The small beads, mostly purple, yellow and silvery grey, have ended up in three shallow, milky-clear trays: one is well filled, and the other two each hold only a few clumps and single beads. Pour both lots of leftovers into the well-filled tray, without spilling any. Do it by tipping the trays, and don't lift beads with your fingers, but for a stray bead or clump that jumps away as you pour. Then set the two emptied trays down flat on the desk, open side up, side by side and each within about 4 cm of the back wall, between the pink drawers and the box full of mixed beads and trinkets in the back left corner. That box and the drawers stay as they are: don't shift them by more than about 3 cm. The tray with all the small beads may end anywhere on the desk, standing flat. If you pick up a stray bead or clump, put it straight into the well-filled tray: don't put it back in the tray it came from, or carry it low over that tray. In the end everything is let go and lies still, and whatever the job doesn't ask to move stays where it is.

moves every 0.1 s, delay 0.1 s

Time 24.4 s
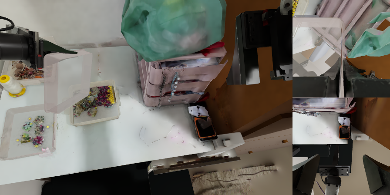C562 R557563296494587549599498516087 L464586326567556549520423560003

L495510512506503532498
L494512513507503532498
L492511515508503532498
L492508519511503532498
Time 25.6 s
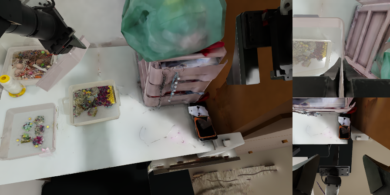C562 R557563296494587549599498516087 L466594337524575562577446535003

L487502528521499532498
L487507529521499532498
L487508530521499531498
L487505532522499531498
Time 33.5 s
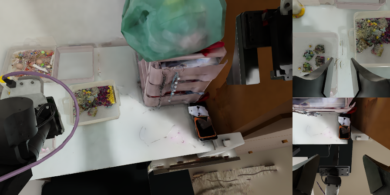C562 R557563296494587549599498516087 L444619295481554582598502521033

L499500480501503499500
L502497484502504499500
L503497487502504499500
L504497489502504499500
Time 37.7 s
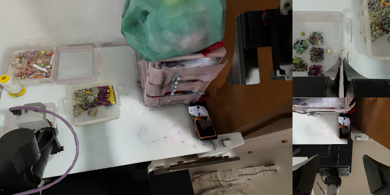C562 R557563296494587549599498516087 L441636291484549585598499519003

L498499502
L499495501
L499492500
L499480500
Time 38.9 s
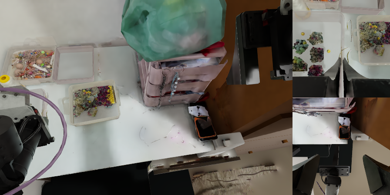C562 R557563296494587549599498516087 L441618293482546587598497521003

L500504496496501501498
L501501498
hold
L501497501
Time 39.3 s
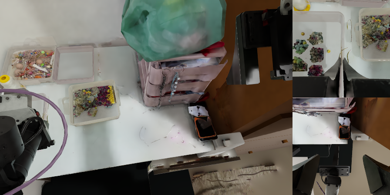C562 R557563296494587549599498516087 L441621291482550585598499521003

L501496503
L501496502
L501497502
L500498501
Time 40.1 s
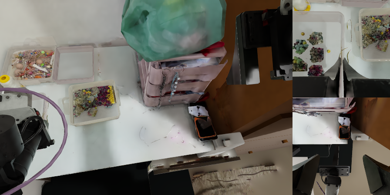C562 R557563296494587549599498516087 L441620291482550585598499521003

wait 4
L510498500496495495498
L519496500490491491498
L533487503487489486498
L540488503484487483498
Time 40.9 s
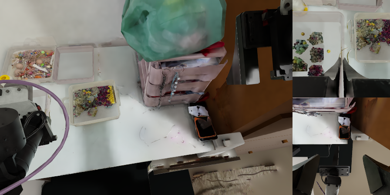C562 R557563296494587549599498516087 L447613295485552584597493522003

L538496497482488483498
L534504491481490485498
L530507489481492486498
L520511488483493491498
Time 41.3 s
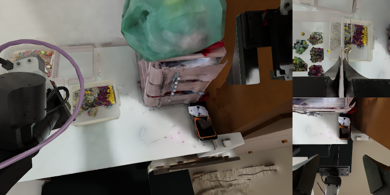C562 R557563296494587549599498516087 L461604298491561579594478527003

L523508491484494490498
L529506492484496488498
L538501495484497486498
L531504493487497489498
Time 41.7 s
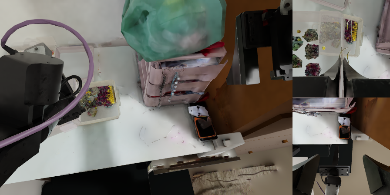C562 R557563296494587549599498516087 L468601300495567574590472532003

L531506493486496488498
L532507493484495488498
L539503498484495486498
L530506496486496489498
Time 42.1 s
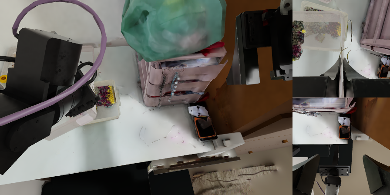C562 R557563296494587549599498516087 L480594303503572570585461536003

L530510495485495488498
L532512496484494487498
L536511499484495487498
L541513502484494484498
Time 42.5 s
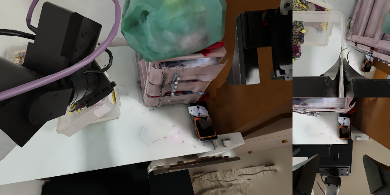C562 R557563296494587549599498516087 L490591306511575565578453541003

L541514505484493481498
L529517501486494486498
L524517503487494486498
L521514506489495485498
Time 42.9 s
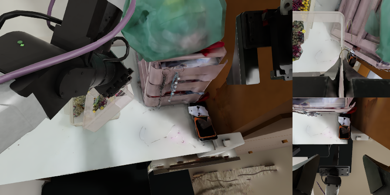C562 R557563296494587549599498516087 L499591309520577561568444548003

L516510509490497483498
L511510508490499483498
L498508509489500479498
L490506510489501476498
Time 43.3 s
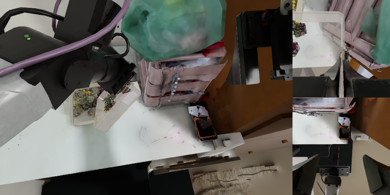C562 R557563296494587549599498516087 L501590311530576557558438552003

L484504510488502474498
L484506507487503473498
L485508504486505473498
L486509503486506472498
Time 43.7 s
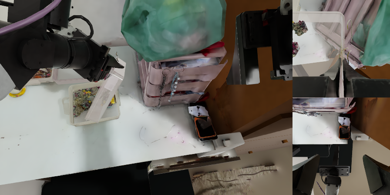C562 R557563296494587549599498516087 L491586317546570555542428556003

L486511500484506473498
L485511498483506474498
L487512495482506474498
L488511492481506475498
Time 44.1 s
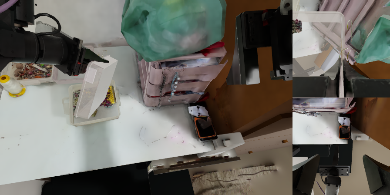C562 R557563296494587549599498516087 L482587320561563548528426562003

L488510491481506475498
L488509491481506475498
L488508492483506475498
L487509493485507475498
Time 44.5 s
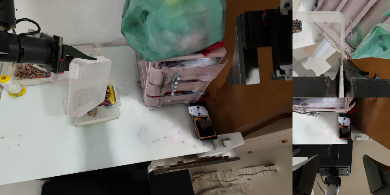C562 R557563296494587549599498516087 L474588322572555542515428568003

L487509494487507475498
L486509495488507476498
L493507492489506480498
L495506492488506480498
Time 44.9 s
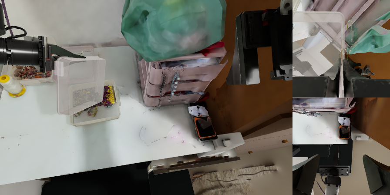C562 R557563296494587549599498516087 L467590324581545538507429570003

L496504492488505480498
L494506494487504480498
L495508493486503482498
L497508494486502484498
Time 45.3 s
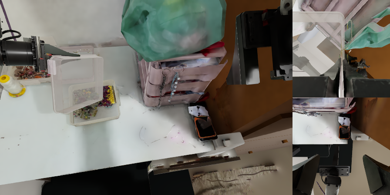C562 R557563296494587549599498516087 L465590325585537536501429570003

L499508495487502486498
L498508496486502486498
L496510497485501486498
L496512497485501486498
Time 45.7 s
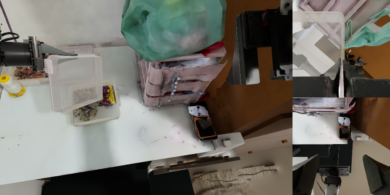C562 R557563296494587549599498516087 L463590326587534535499430571003

L498511495485501487498
L500509494486501488498
L502507493487501489498
L502506493487501489498
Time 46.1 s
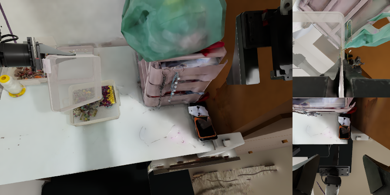C562 R557563296494587549599498516087 L462591326587533535497431572003

L502507493487501489498
L502507493487501489498
L502507493488501491498
L502506494490501493498
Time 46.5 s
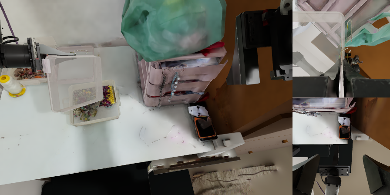C562 R557563296494587549599498516087 L462592326589531533494435576003

L501503495493501495498
L501501497496501497498
hold
hold
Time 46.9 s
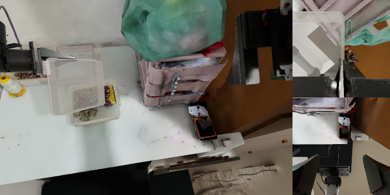C562 R557563296494587549599498516087 L463593324591528530492441580003

hold
hold
hold
hold
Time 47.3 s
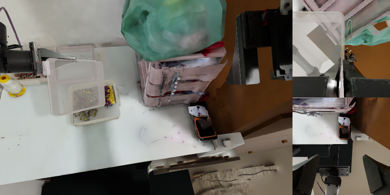C562 R557563296494587549599498516087 L463593324591528530492441581003

hold
hold
hold
hold
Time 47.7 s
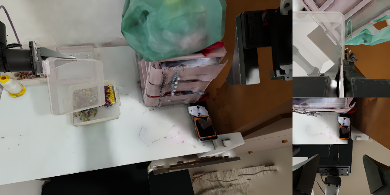C562 R557563296494587549599498516087 L463593325591528530492440580003

hold
hold
L505499494502503508498
L510498488504506516498
L514496484505508523498
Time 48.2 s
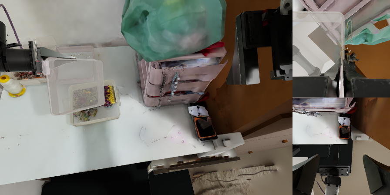C562 R557563296494587549599498516087 L463592324591530530494439579003

L516498481505509526498
L519496479506511527498
L519491479509513527498
L516489481511513526498
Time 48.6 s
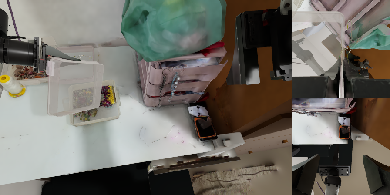C562 R557563296494587549599498516087 L468591322584548524517434573003

L514491482511513526498
L513496484510514525498
L513498486511514525498
L512499488512515524498
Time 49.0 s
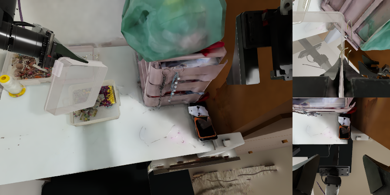C562 R557563296494587549599498516087 L473587319576562520540431560003

L511505489511515523498
L509506491512515523498
L507509494513515522498
L506511496513515521498
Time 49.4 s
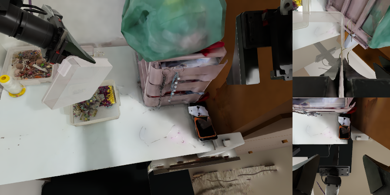C562 R557563296494587549599498516087 L478585317567572519560432542003

L505511499514516521498
L504510503516516520498
L503509507518516519498
L502508511520516517498
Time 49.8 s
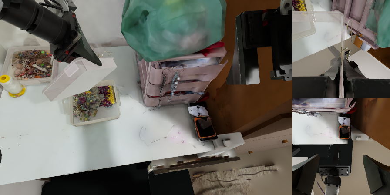C562 R557563296494587549599498516087 L481585317560578520575437520003

L501507517522515516498
L500506518523516515498
L500505521525517515498
L500504522526518514498
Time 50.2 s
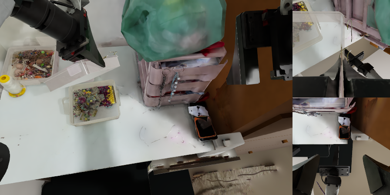C562 R557563296494587549599498516087 L483587318556580523582443498003

L500503522527519513498
L500502521527520510498
L501503519526521507498
L498501519526521504498
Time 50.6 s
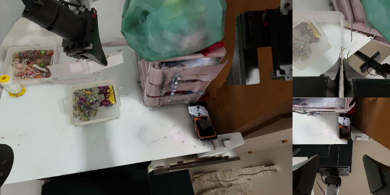C562 R557563296494587549599498516087 L483591322555579526583451473003

L497495520528522501498
L497493521529523500498
L496493521530523501498
L494501523529522501498
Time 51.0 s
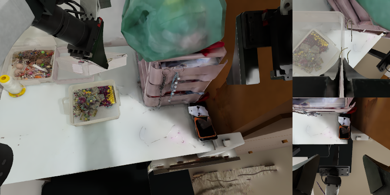C562 R557563296494587549599498516087 L483596325561575525574457448003

L494509524528522501498
L495509524528522500498
L495508525529522499498
L496510526529522497498
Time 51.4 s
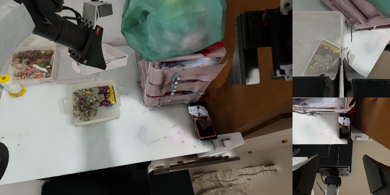C562 R557563296494587549599498516087 L481602329567570525561468427003

L498514526528523497498
L501518526527523496498
L503524525526522495498
L507523525526522494498
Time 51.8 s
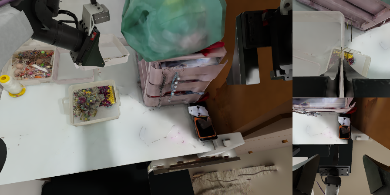C562 R557563296494587549599498516087 L479607335575561524543483411003

L509519526527521494498
L515519524526521493498
L521519522525521492498
L516520527521515493498
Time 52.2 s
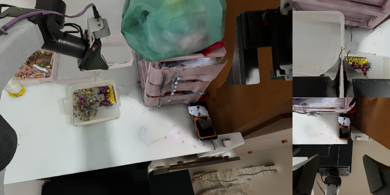C562 R557563296494587549599498516087 L481615338582554519526494404003

L510520531517510495498
L505521531514506497498
L503521526511504498498
L502518520509502499498
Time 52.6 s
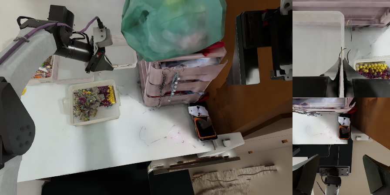C562 R557563296494587549599498516087 L484626346586548516517502401003

L501514512506501500498
L501510508504500500498
L501508506503500500498
L501510504502500500498
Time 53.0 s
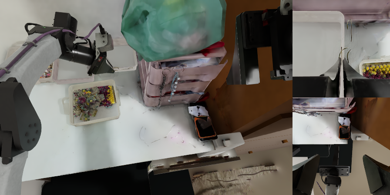C562 R557563296494587549599498516087 L484630347587548515516503401003

L501512502500500501498
L501513502
L501513501499499501498
L501512500
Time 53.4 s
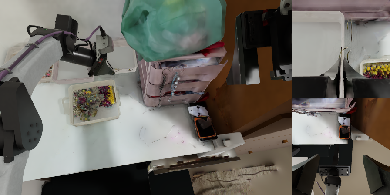C562 R557563296494587549599498516087 L484633346587548515516501401003

L501511500
L501510500
L501506502
L501503504
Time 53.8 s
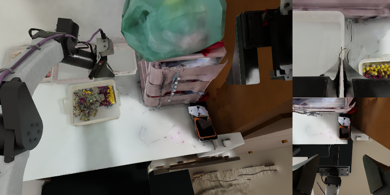C562 R557563296494587549599498516087 L484635345587548514516499401003

L501503503
L501502503
L501501502
hold
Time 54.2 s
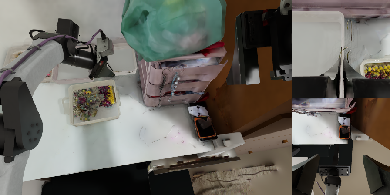C562 R557563296494587549599498516087 L484636346587548515517500401003

hold
hold
L499501500500500502524
L499501500500500502524
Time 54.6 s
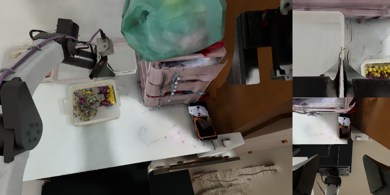C562 R557563296494587549599498516087 L484636346587548515517500402007

L499501500500500502518
L498501500
hold
hold
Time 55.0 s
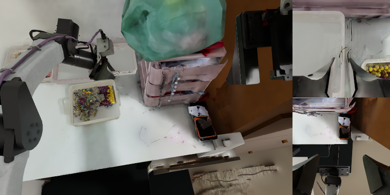C562 R557563296494587549599498516087 L484636347586548516518501402026

L499481502503500501500
L500462505507500500500
L494444511511498501500
L488426516515495501500
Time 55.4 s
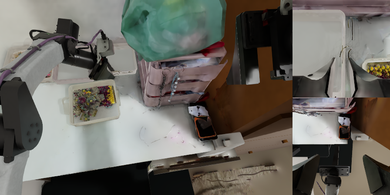C562 R557563296494587549599498516087 L483635347585549517518502402026

L484422510514492501500
L482428501510488500500
L475447487502484498534
L472463481498480497534
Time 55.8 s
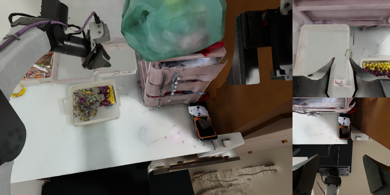C562 R557563296494587549599498516087 L480616346583548527525511404039

L475473485497482497521
L475472486498481497500
L477469488499482497500
L478469484499483498500
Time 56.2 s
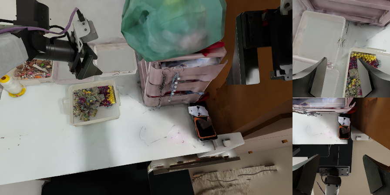C562 R557563296494587549599498516087 L472613337579550537541502409060

L483471493502487498500
L488475494503490498500
L492482492502492498500
L493485489501493499500
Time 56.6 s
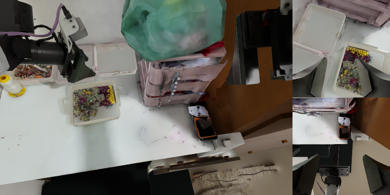C562 R557563296494587549599498516087 L469608333575550543549500413060

L493483492503494499500
L493481495504494499500
L493482496504495499500
L493483496504495499500
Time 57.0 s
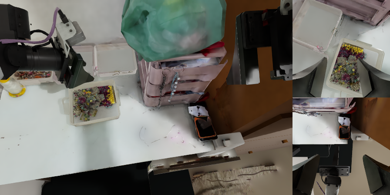C562 R557563296494587549599498516087 L468608328574550545553498415060

L493484496504495499500
L494484495504495500500
L495484499504496500500
L495484502504496500500
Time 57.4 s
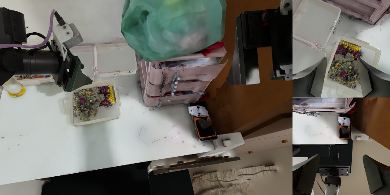C562 R557563296494587549599498516087 L468607325573551546554498416060

L496486504504497499500
L496486504504497499500
L496487503504497499500
L496487503504498499500
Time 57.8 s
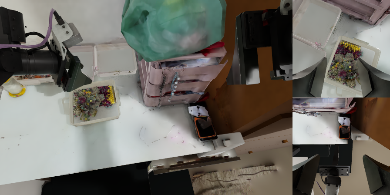C562 R557563296494587549599498516087 L467606325573551547555498417060

L496488503504498500500
L498491503503499500500
L500496502
hold
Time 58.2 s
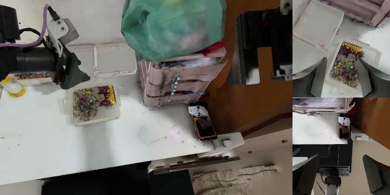C562 R557563296494587549599498516087 L466603326572548550557500418060

hold
hold
hold
hold
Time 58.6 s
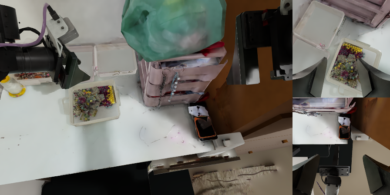C562 R557563296494587549599498516087 L466603326572548550557500418060

hold
hold
hold
hold
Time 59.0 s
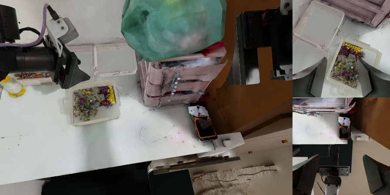C562 R557563296494587549599498516087 L466603326572548550557501418060

hold
hold
hold
hold
